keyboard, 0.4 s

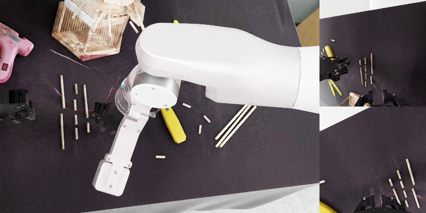R 131 671 239, -5 100 1, -97 -6 22, 12. L -24 621 226, 56 82 8, -81 57 -12, 18. Camera 709, 30 87 38, 95 -32 0

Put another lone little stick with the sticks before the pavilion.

R> d48 r4 s14 k1 e29 l1 x1
